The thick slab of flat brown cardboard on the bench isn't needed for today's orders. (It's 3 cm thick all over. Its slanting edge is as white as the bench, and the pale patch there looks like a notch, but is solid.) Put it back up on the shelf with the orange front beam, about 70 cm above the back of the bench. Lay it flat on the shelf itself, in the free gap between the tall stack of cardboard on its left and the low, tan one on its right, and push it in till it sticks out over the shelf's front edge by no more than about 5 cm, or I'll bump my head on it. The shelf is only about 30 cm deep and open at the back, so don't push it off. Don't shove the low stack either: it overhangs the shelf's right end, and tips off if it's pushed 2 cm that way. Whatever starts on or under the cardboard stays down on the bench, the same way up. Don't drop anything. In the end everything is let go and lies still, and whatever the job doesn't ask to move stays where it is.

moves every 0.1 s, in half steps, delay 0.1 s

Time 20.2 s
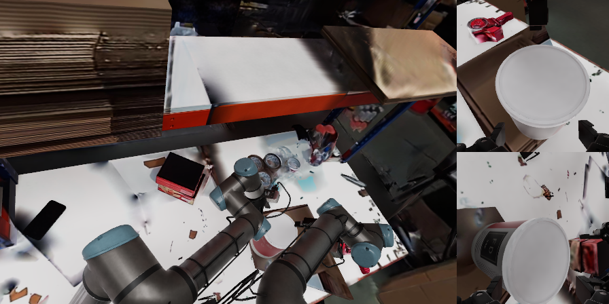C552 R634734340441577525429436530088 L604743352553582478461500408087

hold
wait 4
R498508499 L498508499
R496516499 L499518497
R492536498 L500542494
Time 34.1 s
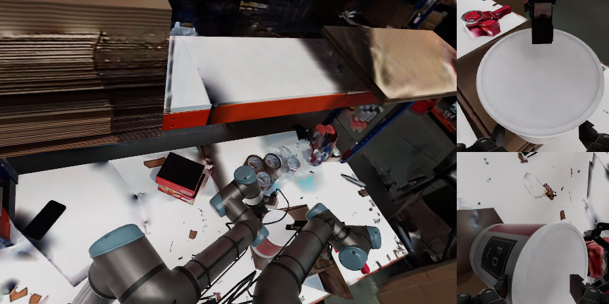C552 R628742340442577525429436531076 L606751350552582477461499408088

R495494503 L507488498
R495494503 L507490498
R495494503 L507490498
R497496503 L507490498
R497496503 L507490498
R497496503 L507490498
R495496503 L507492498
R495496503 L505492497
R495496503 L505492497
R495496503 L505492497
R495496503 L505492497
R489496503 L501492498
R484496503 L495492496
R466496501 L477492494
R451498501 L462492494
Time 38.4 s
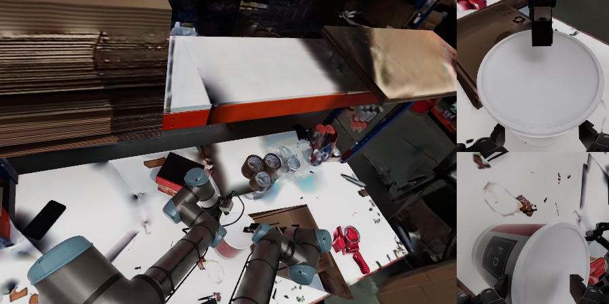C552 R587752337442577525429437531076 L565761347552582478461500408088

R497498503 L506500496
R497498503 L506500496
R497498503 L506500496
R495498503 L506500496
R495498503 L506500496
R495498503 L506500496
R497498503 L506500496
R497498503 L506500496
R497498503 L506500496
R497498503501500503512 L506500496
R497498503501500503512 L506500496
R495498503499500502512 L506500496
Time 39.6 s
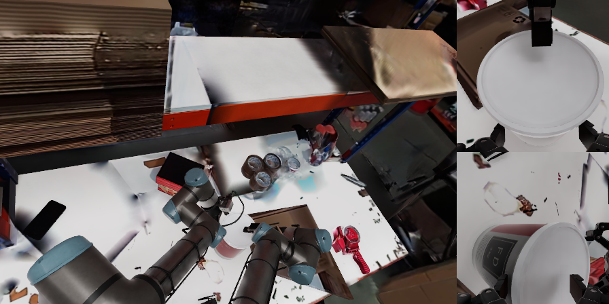C552 R587752337442577525429437530076 L565761347552582478461500408088

R495498503499500502512 L506500496
R497500501500500500508 L505500497
hold
hold
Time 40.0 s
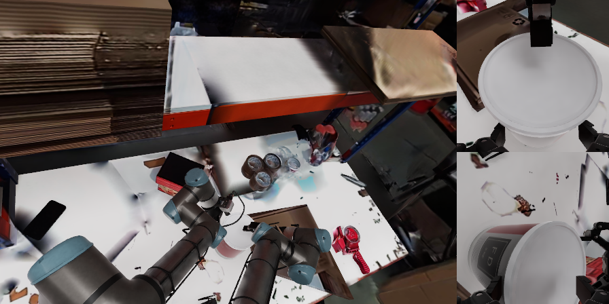C552 R586752338441577525429436530088 L565761347553582478461500408088

hold
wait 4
R509498497 L490500505
R519498494 L479498508
R543488491503494499500 L453486514497494503500
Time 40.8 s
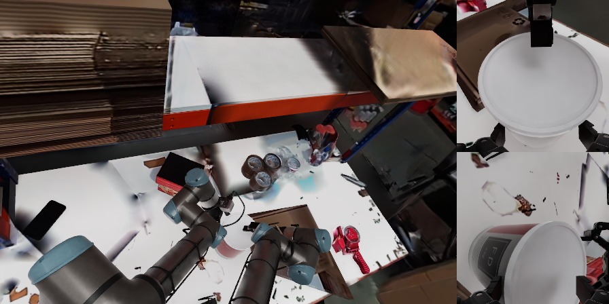C552 R586752337442577525429436530088 L566761347553582477460500408088

R564480491504488495500 L428472521496490505500
R582478508511472485500 L400452516492474512500
R593478524516458476500 L377436508487460519500
R596488548521444469500 L362430497484442524500
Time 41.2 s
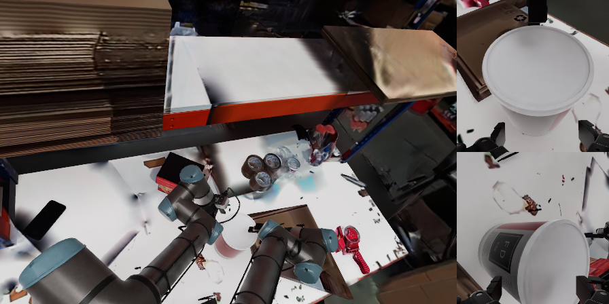C552 R594750337443578523425438523088 L557757349552583479466497406088

R596496565523434461500 L351430485481432527500
R595508584522430459500 L346432475482424530500
R592516598520428458500 L342434467482420530500
R594530611516432457500 L336436461484420529500
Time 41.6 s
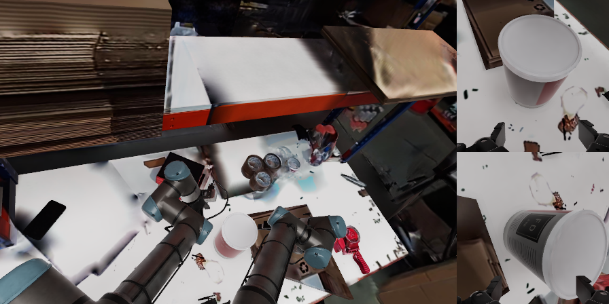C552 R606750345450585516413450496088 L540749347547587486495487401087

R595540622512438458500 L333436458487422525500
R598556631505454459500 L321436454493430523500
R601570636498468461500 L314434450498438520500
R601586636493486464500 L306430449505456516500
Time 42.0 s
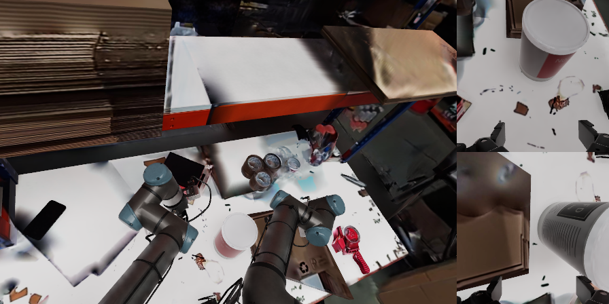C552 R616754358461592510410465475088 L522742343541591494524483404087

R601598636488498465500 L301426447513474513500
R599608634489504463500 L301422445518490510500
R597614633489504463500 L303422446522502509500
R594618632492500461500 L321428448520504509500
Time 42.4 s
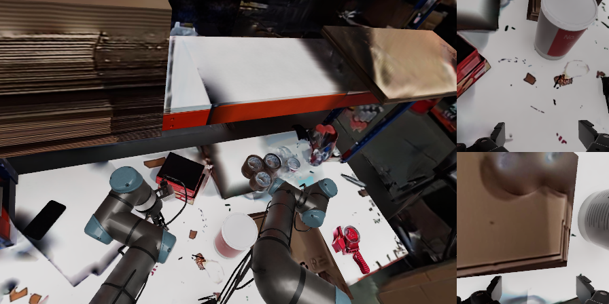C552 R629767376477597505406479473088 L496732336535593504537490408087

R590618629492496461500 L341436452518504508500
R580610615493494464500 L376452460515502507500
R570602601494494468500 L407464468511498506500
R555582577495496475500 L440478478508498502500
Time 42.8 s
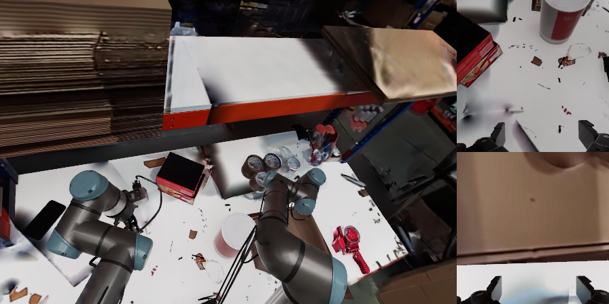C552 R640780390493600502404493472088 L478725331533594510536498407087

R540564557495498482500 L463488486
R526542536497500489500 L480494491
R516526522498500493500 L489498494
R509514511 L493500496
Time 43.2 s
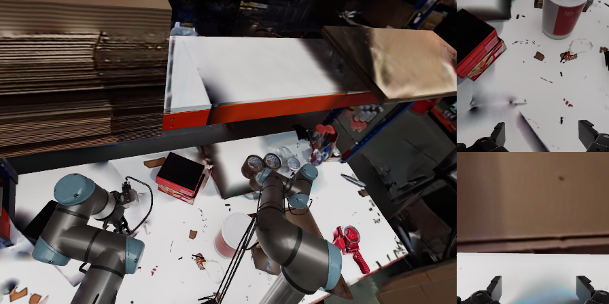C552 R644787397500600500404500471088 L474723330532594512537500407087

R504508506 L497500497
R503504503
R501502503
hold
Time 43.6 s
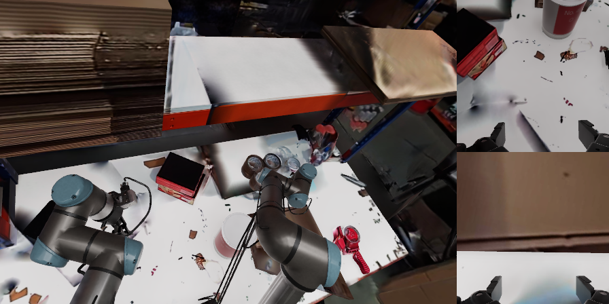C552 R645788397501600500404501471088 L474723330532594513537500407087

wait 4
R499510497
R499518497
R502540494
R501558490
R503566484
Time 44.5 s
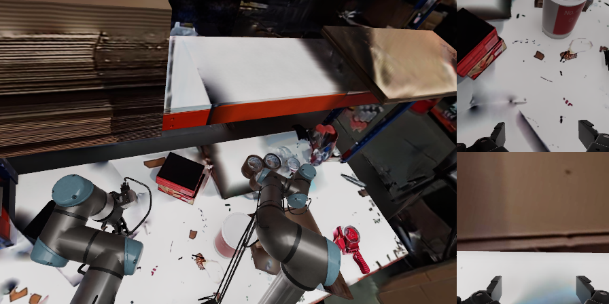C552 R645790397501600500404501471088 L474723329532594513537500407087

R507566479
R510550470
R512534462
R514520452
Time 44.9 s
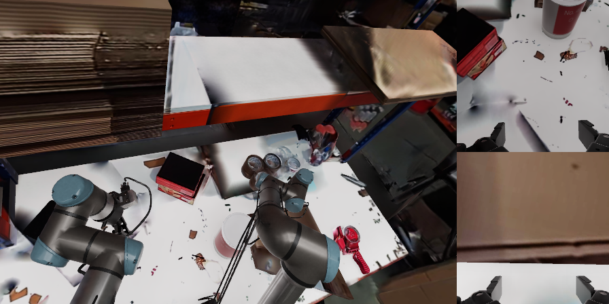C552 R646798395501600500404501471088 L474723330532594513537500407087

R516510444
R522502427
R527498412
R532498397
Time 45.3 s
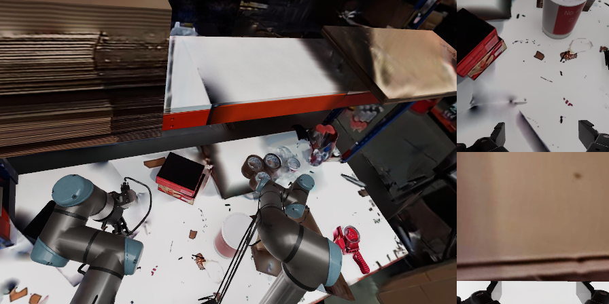C552 R648799388501600500404500471088 L474723330532594513537500407087

R534498389
R536498383
R535498381
R535498381
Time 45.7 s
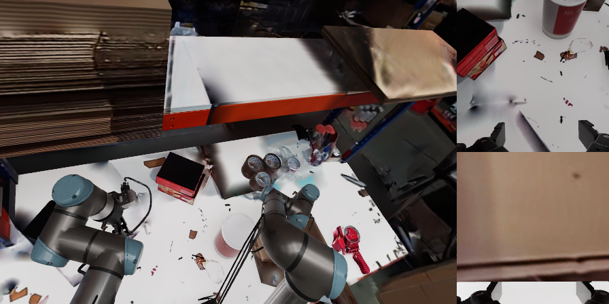C552 R652799375501600500404500471088 L474723330532594513537500407087

R535498381
R535498381
R535498381
R534498385
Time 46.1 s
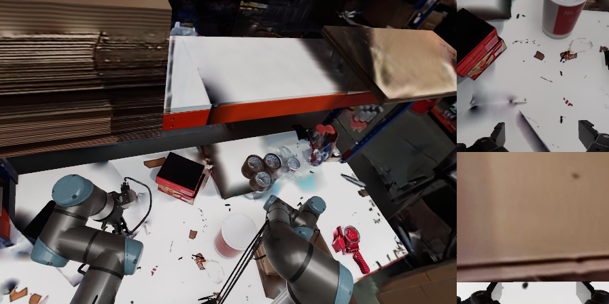C552 R656799361501600500404500471088 L474723330532594513537500407087

R532498389
R528498408
R522498425
R514498450
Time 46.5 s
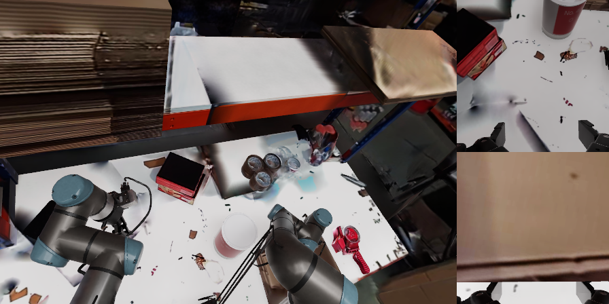C552 R659799350501600500404500471088 L474723330532594513537500407087

R508498469
R506498483
R504498489
R502500492
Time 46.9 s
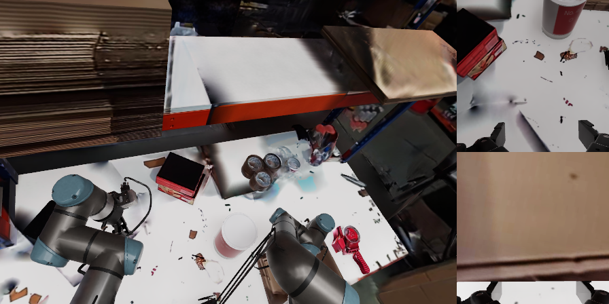C552 R660799346501600500404501471088 L474723330532594513537500407087

R502500494
hold
hold
hold
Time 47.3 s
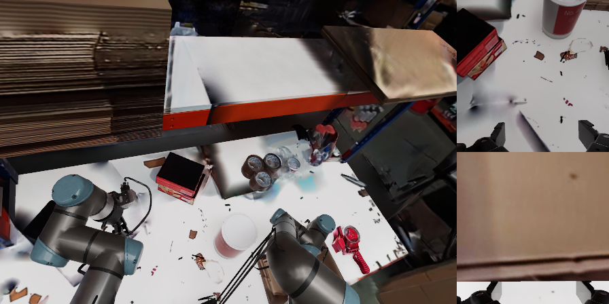C552 R661799345501600500404501471088 L474723330532594513537500407087

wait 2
R497490510
R495482515
R494456519498500499500
R495432522496498499500
R506414494485492493500
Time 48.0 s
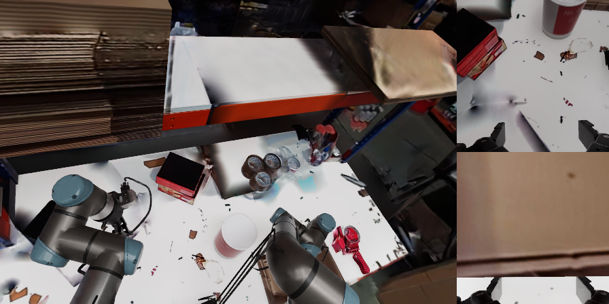C552 R660797345501600499404500471088 L474723330532594513537500407087

R516404465477488488500
R530406421459478478500
R544408386446470472500
R554414360433462467500
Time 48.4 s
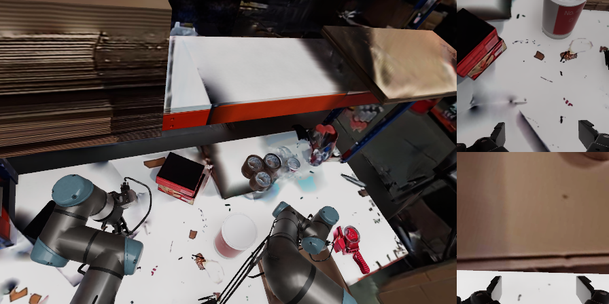C552 R662787342506599490406502467088 L474723330532594513537500407087

R562416343423456466500
R564416336416452466500
R566414332409450468500
R565412334406450471500
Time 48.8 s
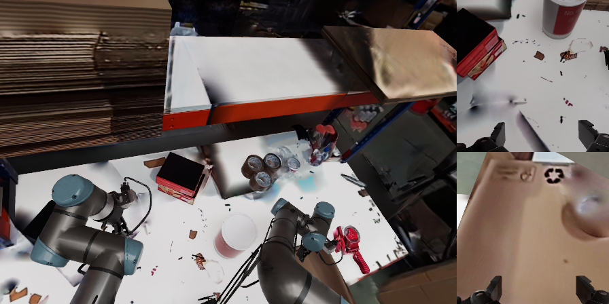C552 R670776321526588460414501448088 L474723330532594513537500407087

R564408338404450473500
R559410340400452478500
R555410343399452482500
R551416344396452485500
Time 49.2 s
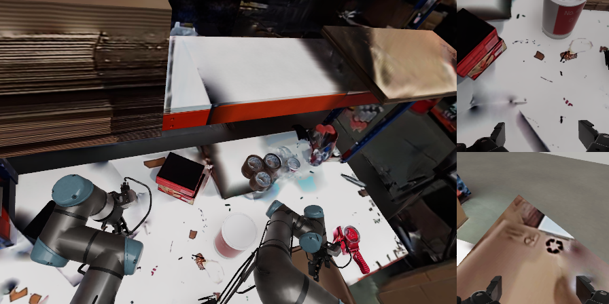C552 R677766300545562435426486435088 L474723330532594513537500407087

R549422345394452489500
R547432345393450492476
R547440343392448496476
R547454345394444501476
